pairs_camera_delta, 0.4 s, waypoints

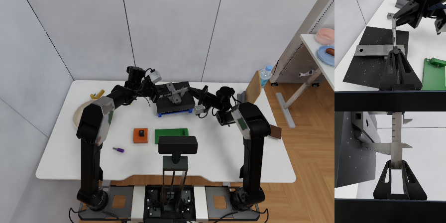R 112 -107 913, -85 -44 29, 1 -56 -83, 20. L -5 -95 875, 85 -2 53, 34 78 -52, 9. Camera 853, 1 -55 -83

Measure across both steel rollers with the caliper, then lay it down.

R: position x=+8 y=-17 z=-20 rotation rx=+0.2 ry=+0.2 rz=+0.7 grip=-20 | L: position x=-4 y=-14 z=-21 rotation rx=+0.6 ry=-0.1 rz=+0.0 grip=-9
